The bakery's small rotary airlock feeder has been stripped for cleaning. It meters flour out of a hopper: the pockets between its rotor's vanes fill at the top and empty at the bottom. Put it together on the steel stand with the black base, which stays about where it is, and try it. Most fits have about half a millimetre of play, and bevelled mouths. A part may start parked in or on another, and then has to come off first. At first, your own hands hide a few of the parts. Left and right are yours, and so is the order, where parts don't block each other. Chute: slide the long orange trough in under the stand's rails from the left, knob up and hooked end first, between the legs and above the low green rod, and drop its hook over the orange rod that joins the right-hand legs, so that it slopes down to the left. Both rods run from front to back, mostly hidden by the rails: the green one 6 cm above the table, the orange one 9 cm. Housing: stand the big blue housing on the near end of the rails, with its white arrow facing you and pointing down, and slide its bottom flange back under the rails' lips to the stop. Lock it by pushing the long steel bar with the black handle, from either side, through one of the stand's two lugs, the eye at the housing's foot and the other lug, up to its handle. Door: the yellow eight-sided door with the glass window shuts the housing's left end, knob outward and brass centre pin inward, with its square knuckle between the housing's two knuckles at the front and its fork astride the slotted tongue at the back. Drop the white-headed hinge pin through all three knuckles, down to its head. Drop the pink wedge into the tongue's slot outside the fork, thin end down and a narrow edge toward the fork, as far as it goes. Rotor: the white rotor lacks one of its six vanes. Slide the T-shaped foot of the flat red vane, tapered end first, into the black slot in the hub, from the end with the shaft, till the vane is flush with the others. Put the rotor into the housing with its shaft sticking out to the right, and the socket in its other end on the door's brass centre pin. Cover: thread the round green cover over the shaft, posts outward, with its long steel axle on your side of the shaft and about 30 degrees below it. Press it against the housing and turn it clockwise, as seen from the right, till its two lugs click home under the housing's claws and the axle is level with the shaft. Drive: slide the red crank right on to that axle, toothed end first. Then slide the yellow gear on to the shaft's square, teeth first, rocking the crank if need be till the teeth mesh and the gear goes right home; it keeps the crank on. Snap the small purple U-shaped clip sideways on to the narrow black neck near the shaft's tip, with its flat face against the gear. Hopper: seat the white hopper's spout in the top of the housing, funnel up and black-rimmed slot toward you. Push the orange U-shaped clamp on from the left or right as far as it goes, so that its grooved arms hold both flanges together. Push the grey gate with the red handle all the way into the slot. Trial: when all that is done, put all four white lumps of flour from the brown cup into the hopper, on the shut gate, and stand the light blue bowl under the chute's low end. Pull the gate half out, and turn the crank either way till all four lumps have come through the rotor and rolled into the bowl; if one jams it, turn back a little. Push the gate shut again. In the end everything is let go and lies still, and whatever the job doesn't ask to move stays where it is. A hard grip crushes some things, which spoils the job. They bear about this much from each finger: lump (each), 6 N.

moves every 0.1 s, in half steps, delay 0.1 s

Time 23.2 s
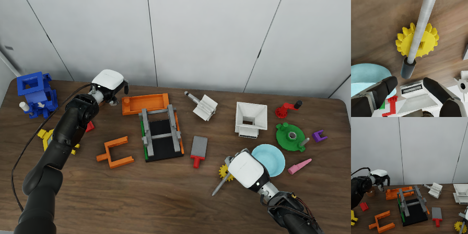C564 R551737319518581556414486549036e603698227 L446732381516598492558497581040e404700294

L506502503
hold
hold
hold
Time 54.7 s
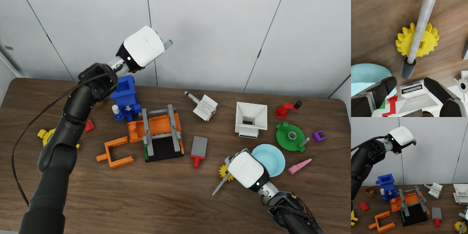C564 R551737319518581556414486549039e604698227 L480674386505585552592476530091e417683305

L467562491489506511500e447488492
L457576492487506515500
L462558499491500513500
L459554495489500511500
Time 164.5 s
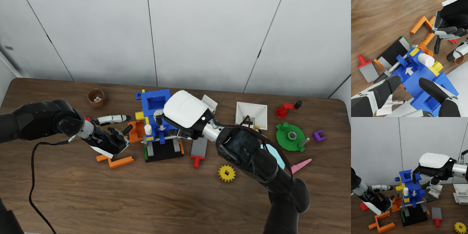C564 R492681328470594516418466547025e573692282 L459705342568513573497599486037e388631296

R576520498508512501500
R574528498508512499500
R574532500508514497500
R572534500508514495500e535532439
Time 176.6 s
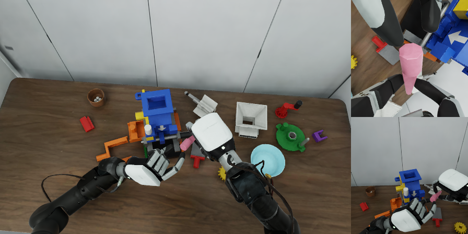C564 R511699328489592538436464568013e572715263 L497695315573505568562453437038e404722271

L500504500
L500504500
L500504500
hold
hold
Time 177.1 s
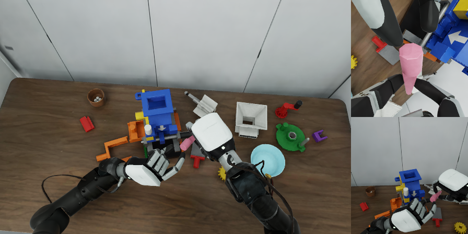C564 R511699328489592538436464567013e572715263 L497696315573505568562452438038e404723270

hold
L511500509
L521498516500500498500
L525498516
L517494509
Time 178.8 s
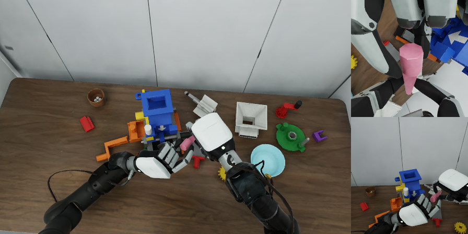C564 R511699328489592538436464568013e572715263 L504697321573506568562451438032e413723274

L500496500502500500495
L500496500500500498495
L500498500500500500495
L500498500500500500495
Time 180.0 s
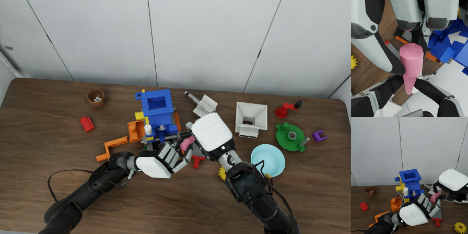C564 R511699328489592538436464567013e572715263 L505696321573506568561451438021e413723274

R500500500500500500522
R500500500500500500522
R500500500500500500511
R500500500500500500505
hold
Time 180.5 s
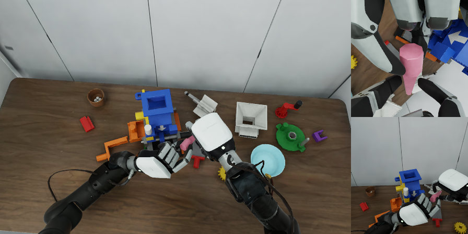C564 R511699328489592538436464568022e572715263 L505696321573505568561451438021e413723274

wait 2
R501478490
R504458482
R504440480
R504436480
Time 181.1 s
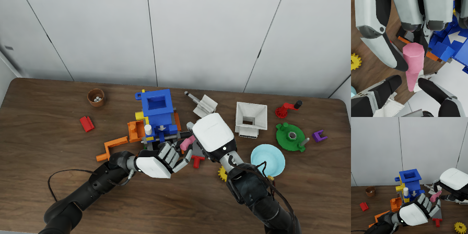C564 R512695326489592537436465569023e572713265 L505696321573505568561451438021e413723274

R503458488
R500480496
R498496498
hold
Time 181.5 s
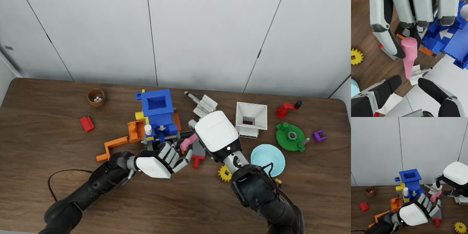C564 R513688325489591539436463568023e573709269 L505696321573505568561451438021e413723274

hold
hold
hold
hold
hold
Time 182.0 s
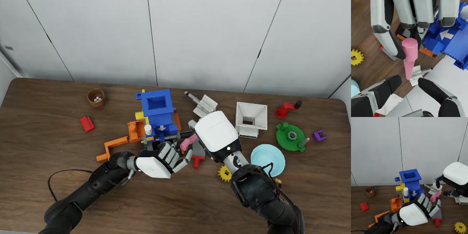C564 R513688324489591539436463568023e573709269 L505696321573505568561451438021e413723274

L477486488502496496500
L454470476501492492500
L445466473501490492500
L428458480497484492500
L411444488495480488500
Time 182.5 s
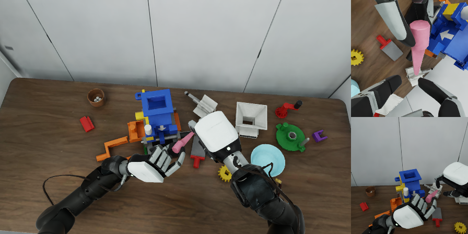C564 R513688324489592539436463568023e573709269 L497691317570503571563450440021e407724269

L403434498491474489500
L410432508485470493500e453506448
L425436518479472494500e473506460
L438444525477474494500
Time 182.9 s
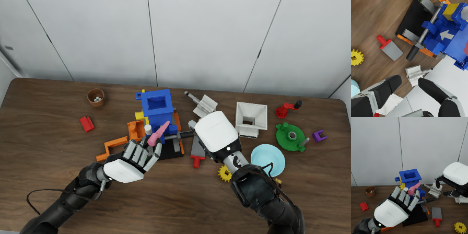C564 R513688324489592539436464568023e573709269 L481679319556506583569441458021e397724261

L453456534476474498500
L459460538476476498500
L465466541474478498500
L470468543474478498500
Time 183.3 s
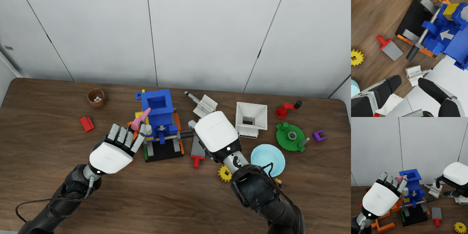C564 R513688324489592539436464568023e573709269 L471672327540523589573434484021e394724260

L473472542474480500500
L476474544474482498500
L478478544474482498500
L480480544474482498500
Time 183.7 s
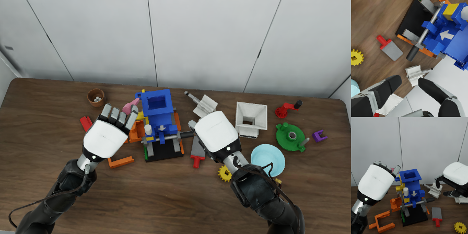C564 R513688324489592539436464568023e573709269 L465670337526543586574434510021e396721267

L481484542474484498500
L483484542472484496500
L485488541470484497500
L489488541472486496500
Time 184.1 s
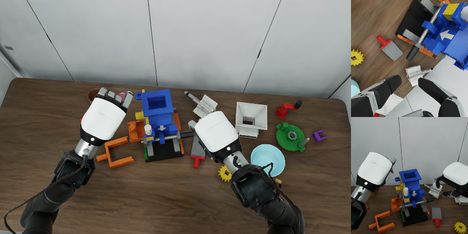C564 R513688324489592539436464568023e573709269 L461671346516562577572439534021e399716276

L494494543472488496500e545472552
L496498545470486497500e550472550
L502504542468488497500
L506504542467490495500
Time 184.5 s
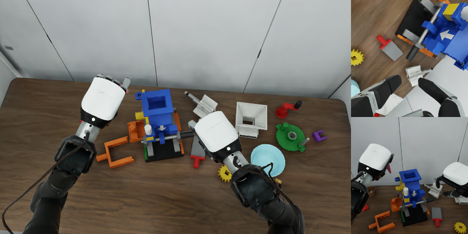C564 R513688324489592539436464568023e573709269 L459672354509578562566449554021e406711285

L507504540469490495500
L509504535474492496500
L510504527478494498500
L508504521484496497500
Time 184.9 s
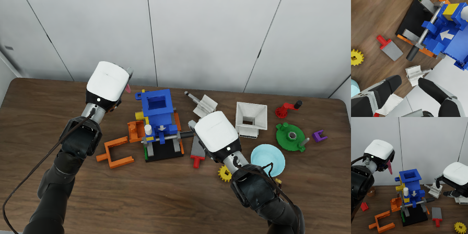C564 R513688324489592539436464568023e573709269 L460675360507589545562461568021e412705293

L509504515488496497500e527488514
L507506513488496497500e527492512
L509504511488498497500
L505502514490498499500
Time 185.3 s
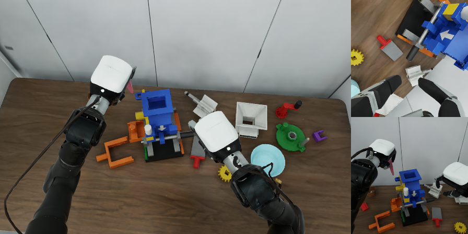C564 R513688324489592539436464568023e573709269 L461677363508593536559467574021e417702296

L505504514490498499500
L507504509492498499500
L504500504
L502496502
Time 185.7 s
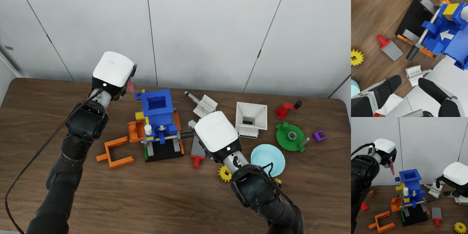C564 R513688324489592539436464568023e573709269 L462678365507595531558471576021e419700298

hold
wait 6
L510504499
L518506498498502498500
L516506499
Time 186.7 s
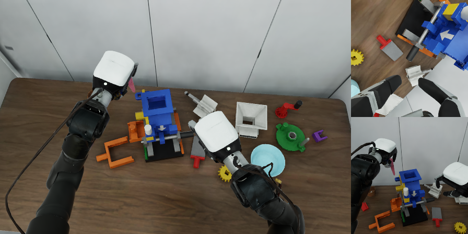C564 R513688324489592539436464568023e573709269 L463678366508595530558471576021e419700298

L514504501
L514504501
L516506499
L510510499
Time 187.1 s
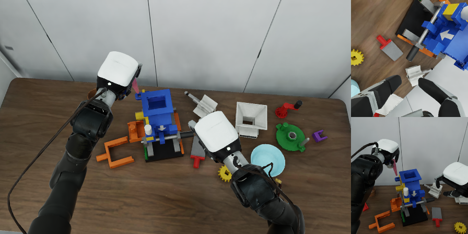C564 R513688324489592539436464568023e573709269 L465679365509595529558471576021e421700298

L506512499
L502516500
L500516500
L500510500e509512493
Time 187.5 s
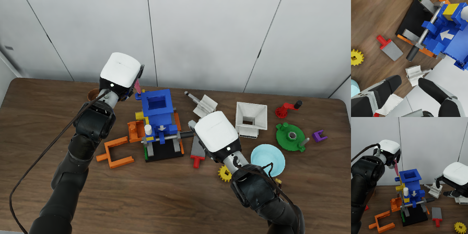C564 R513688324489592539436464568023e573709269 L466680365509595529558471576021e422701297

L500506500e510508495
L500504500
L498504500
L498504500
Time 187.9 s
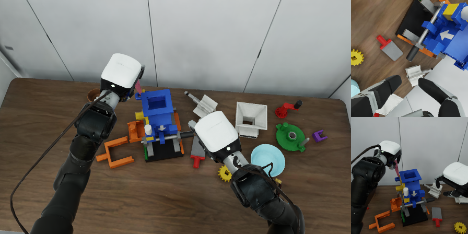C564 R513688324489592539436464568023e573709269 L467681365510595529558471576021e423702297

L498504500
hold
hold
hold
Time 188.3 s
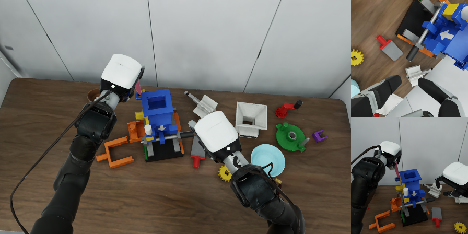C564 R513688324489592539436464568023e573709269 L467681365509595529558471576021e423702297

hold
L498500502500502498500
L494502503
L496508500
L500512500
L502514500
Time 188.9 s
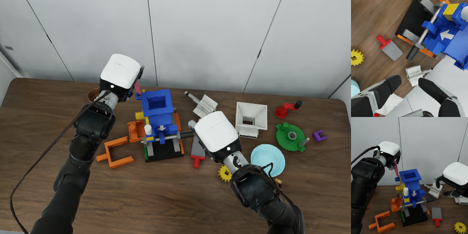C564 R513688324489592539436464568023e573709269 L466682366510595530558470576021e423703296

L502514500
L502514498
L502514498
L504514498
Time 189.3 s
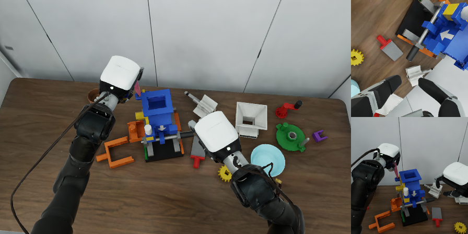C564 R513688324489592539436464568023e573709269 L466684366510595529558470576021e422704295

L504516498
L504514498
L504512498
L504512498
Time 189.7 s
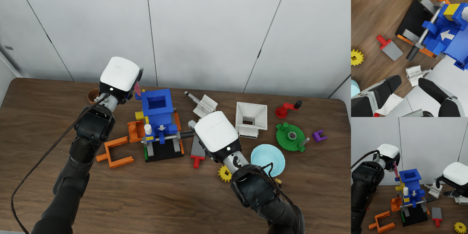C564 R513688324489592539436464568023e573709269 L466684366511595531558469575021e422705294

L504512498
L504512498
L504512498
L504512498
L502510500
L502510500
L502508500
L502508500
L500508500
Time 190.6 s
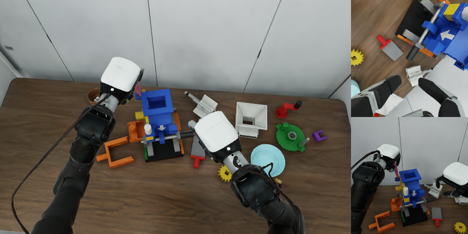C564 R513688324489592539436464568023e573709269 L466686366510595530558470575021e422705294

L498496500
L498488500
L500490500
L500492500
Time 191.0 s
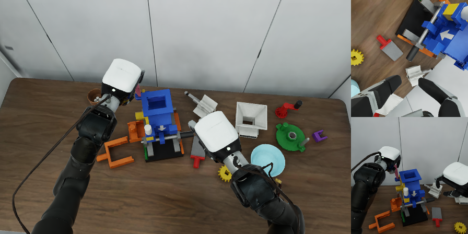C564 R513688324489592539436464568023e573709269 L466687366510595528558472576021e422706294

L500494500
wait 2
L502508500
L502516500
L502522500
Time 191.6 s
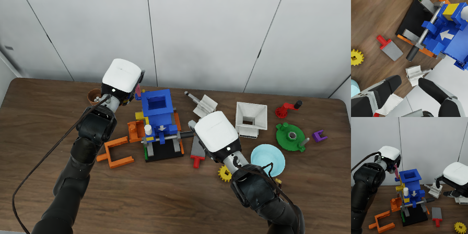C564 R513688324489592539436464568023e573709269 L466687366510595529558471576021e422706293

L502530500
L502530500
L502528500
L502524502
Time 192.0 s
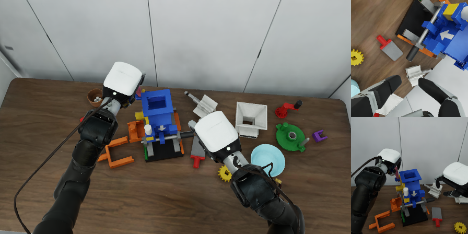C564 R513688324489592539436464568023e573709269 L467690366511595530558470575021e422709291

L502524502
L502522500
L502522500e511516487
L502518502e511514489
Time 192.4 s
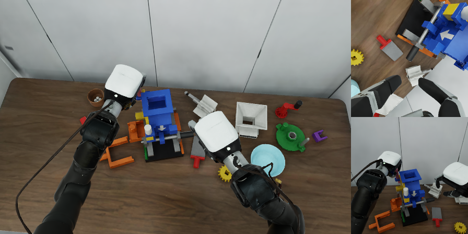C564 R513688324489592539436464568023e573709269 L467693366510595530559470575021e422711290

L502512500
L500508500
L500506500
L500506500
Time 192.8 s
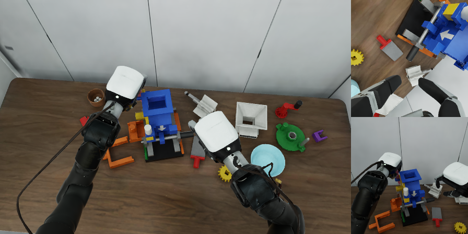C564 R513688324489592539436464568023e573709269 L467695366510595529559470575021e423712289

L500506500
L500504500
L500504500
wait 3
L500500500500500502530
L500500500500500502530
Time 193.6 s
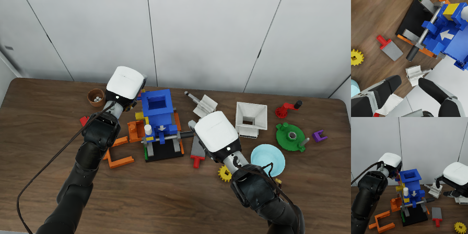C564 R513688324489592539436464568024e573709269 L467695366510595529559471575024e423712289

L500500500500500500513
L500500502502500500505
hold
hold
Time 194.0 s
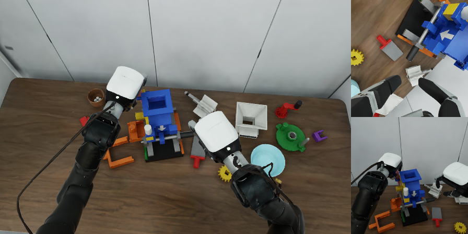C564 R513688324489592539436464568024e573709269 L467695366510595529559470575038e423712289

hold
L497478492
L497456486
L497440484
L497428486
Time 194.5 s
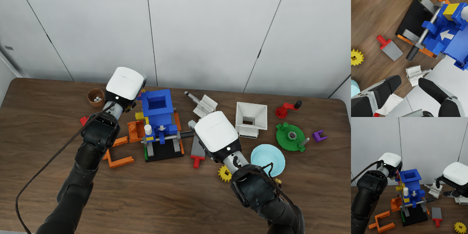C564 R513688324489592539436464568024e573709269 L467693364509596528559473576038e424711290

L497450492
L500474498
L500492498
L500496498
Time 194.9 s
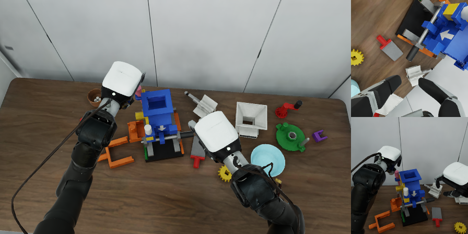C564 R513688324489592539436464568024e573709269 L467685363509595530559471575038e424707293

L500496498
hold
hold
hold
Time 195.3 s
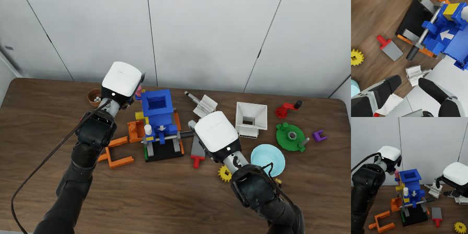C564 R513688324489592539436464568024e573709269 L467685362509595530559471575038e424707293

hold
hold
R508504527506506496540
R517508557509514491540
R514508551507514493535
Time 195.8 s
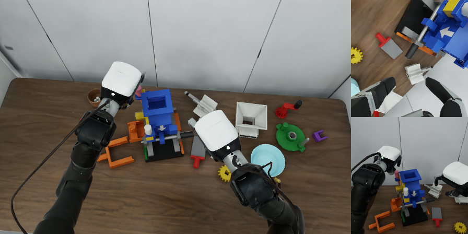C564 R514689327492591541437463569050e573709270 L466685362509595530559471575038e424707293

R506518550505508492521
R505522560507508487510
R510528565507510487500
R507534562507508485500
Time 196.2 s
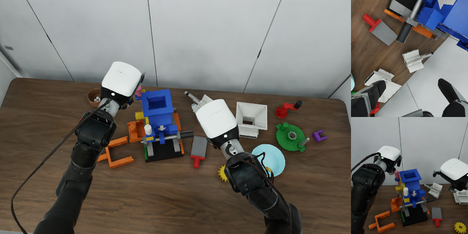C564 R517692339502589546441464572076e571709270 L466685362509595530559471575038e424707293

R507542562504506482500
R505546558502506480500
R503548554504504478500
R498554550504500476500
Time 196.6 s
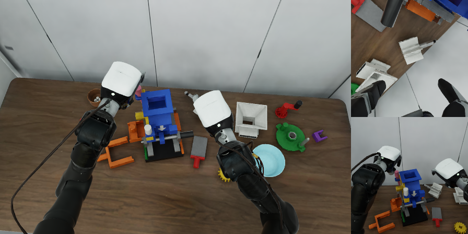C564 R520699350516585550440469574076e569710271 L466685362509595530559471575038e424707293

R498554542500498478500
R497560538498498476500
R497562538500496472500
R495554531498496478500
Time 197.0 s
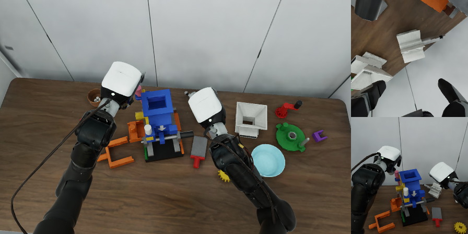C564 R521710359530581551436478573076e567710273 L466685362510595530559471575038e424707293

R492556523498494478500e480506506
R492554521498492478500e482506506
R491554517496494480500
R495536510497496486500
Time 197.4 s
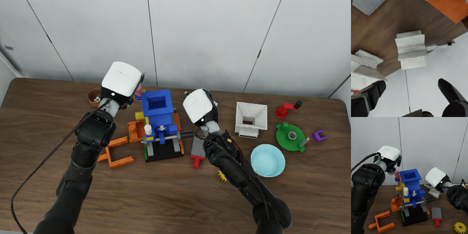C564 R520720364541576551431489571076e565710274 L466685362510595530559471575038e424707293

R493526507497494490500
R493524507499494490500
R495524506499496490500
R492524505497496492500
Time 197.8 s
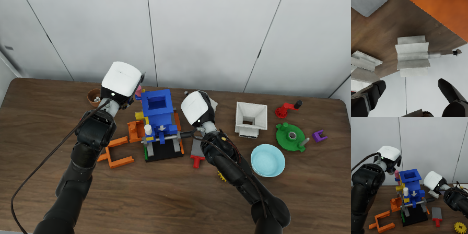C564 R520726365545573551428496570076e564710274 L466685362510595530559471575038e424707293

R490518505497496494500
R492514505499496494500
R492514503499496494500
R494514503499496494500
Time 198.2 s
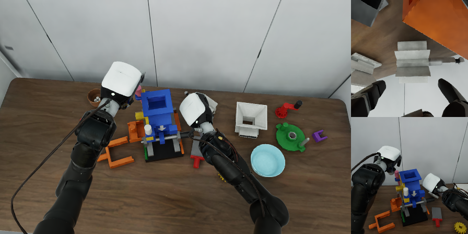C564 R520729366547572550427500569076e563710275 L466685362510595530559471575038e424707293

R494512503499496494500e503490508
R494506503e503490508
R494498503
hold
